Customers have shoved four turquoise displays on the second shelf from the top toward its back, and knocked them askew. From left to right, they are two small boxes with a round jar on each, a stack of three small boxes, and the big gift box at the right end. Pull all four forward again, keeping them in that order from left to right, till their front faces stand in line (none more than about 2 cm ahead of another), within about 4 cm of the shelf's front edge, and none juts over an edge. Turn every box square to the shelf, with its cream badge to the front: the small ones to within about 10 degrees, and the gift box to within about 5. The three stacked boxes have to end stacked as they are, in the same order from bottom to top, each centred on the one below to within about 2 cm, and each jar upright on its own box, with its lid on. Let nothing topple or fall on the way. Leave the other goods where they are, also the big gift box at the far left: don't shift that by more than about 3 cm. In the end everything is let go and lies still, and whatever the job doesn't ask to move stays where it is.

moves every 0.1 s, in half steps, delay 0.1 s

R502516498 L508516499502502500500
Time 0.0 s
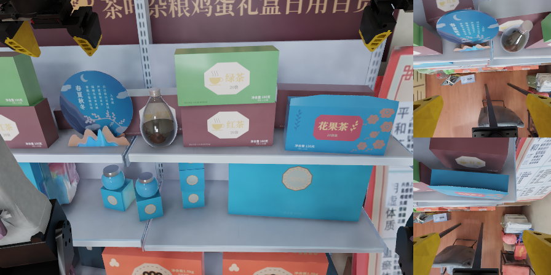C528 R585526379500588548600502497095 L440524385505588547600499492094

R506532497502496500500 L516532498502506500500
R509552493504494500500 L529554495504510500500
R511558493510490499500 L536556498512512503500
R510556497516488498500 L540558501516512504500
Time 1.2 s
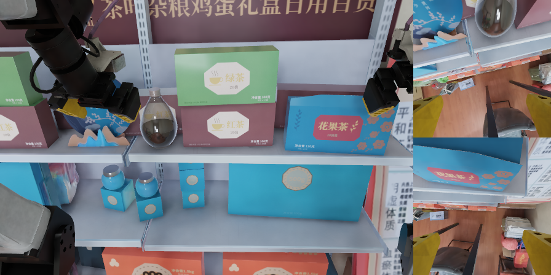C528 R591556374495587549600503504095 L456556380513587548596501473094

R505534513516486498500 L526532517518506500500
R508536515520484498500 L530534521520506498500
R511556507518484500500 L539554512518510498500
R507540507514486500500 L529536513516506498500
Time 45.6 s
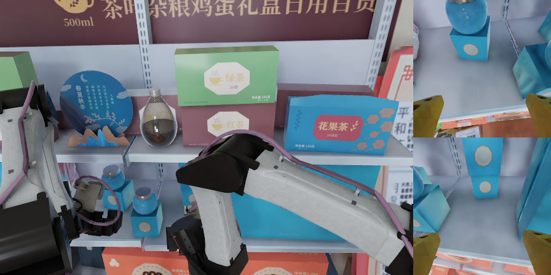C528 R490646401487531594599505512095 L423641410512555583599503484093

R502550553509520489500 L487528529497524488500
R508548555508518487500 L492528533497522488500
R518544536504514486500 L505532513491518487500
R529542531502512486500 L518544500488514485500
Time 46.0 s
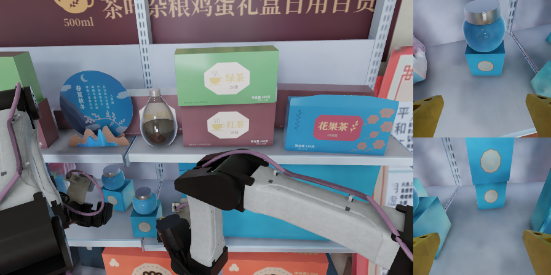C528 R484648410494523597600506505095 L416639420518547586597507476093

R531544526499510488500 L527550493484510482500
R527544525499508490500 L526550499486510484500
R528542523499508490500 L526548499486508484500
R526540517499506490500 L527548495484506484500
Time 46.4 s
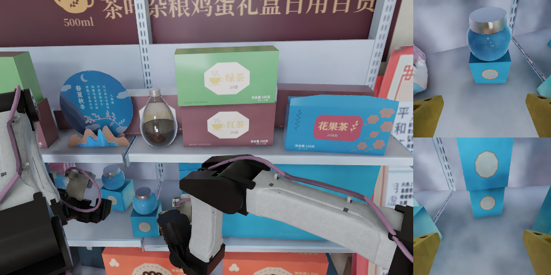C528 R485649416499520598600504500095 L415639424521544587596507474093

R523540513499504492500 L529550491484506482500
R521540508497504492500 L527550489482506482500
R521540508497504492500 L525550489484506484500
R521538508497504492500 L525548491484506484500
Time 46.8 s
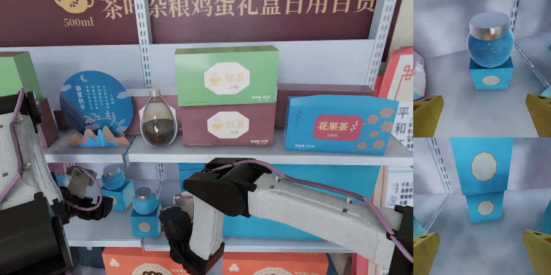C528 R486649420501519598600503499095 L415639427522542588596507472093

R521538506497504492500 L525548489484504484500
R522540499497502492500 L526548483482504484500
R521540494497502494500 L525548479481504486500
R519538490497502494500 L523548476481504486500
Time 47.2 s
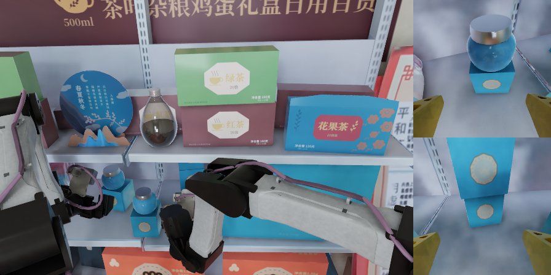C528 R486649422502518598600502498095 L415639429523541588596506472093

R517536492496502496500 L523548476481504488500
R517534492496502496500 L523548476481504488500
R517534492496502496500 L521542478483504488500
R517532492496502496500 L516530482487502490500
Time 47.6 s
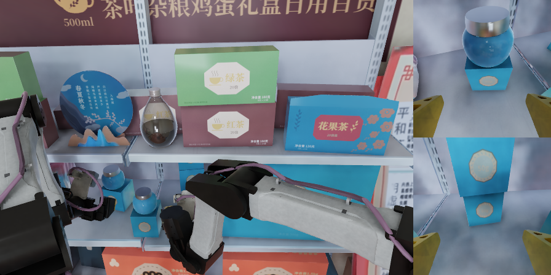C528 R487651422502518598600502497095 L417642428525543587596503471093

R513520495 L507518489491502493500
R506506499 L503508494494500497500
R500494504 L502504498
R496492504
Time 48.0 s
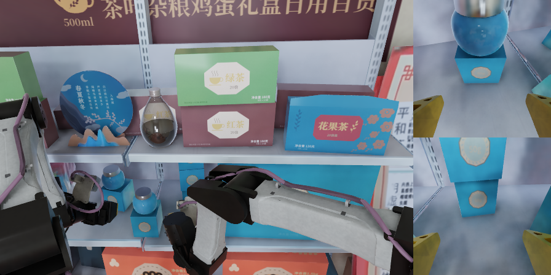C528 R489655421503520598600499497095 L418645426527547584595498470093

R496492504
R498494502 L498498502
R498496502 L496498502
R498496502 L496498502
R498496502 L496496502
R498496502 L498498502
R498496500 L498498502
R498496500 L498498502
R498496502 L498498502
R498496502
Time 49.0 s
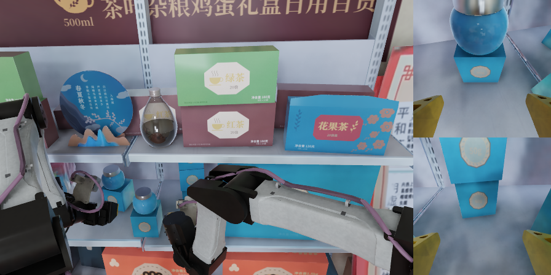C528 R489655421503520598600499497095 L418645426527547584595498470093

R498496500
R498496502
R498496516502496500500 L503498512
R498498532504494500500 L505498525
R498498556506488501500 L507498541
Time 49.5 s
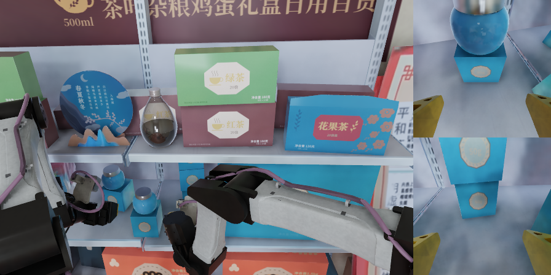C528 R489654422504519598600500496095 L419645427527547584596498470093

R499508566506482499500 L508502551
R502526557503480494500 L509510545
R499536544501480492500 L510516535496498496500
R493536523499480492500 L508524517493496493500
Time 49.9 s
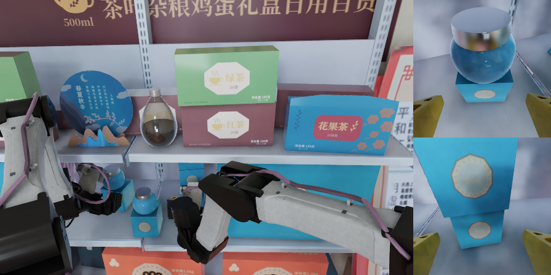C528 R490650435501513599600504499095 L420642436527544586595502469093

R489532511497482492500 L505526507491496493500
R490530501495486491500 L502524500493496495500
R490530497495488491500 L502520500494498495500
R492532497495490491500 L502518500494498495500
